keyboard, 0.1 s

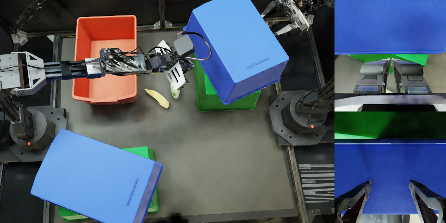R 312 843 563, -87 28 -41, 42 0 -91, 62. L 64 859 437, 70 64 31, 41 0 -91, 0. Camera 1061, -1 95 31, 100 1 0

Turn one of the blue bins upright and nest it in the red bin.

L> d4 r1 w1
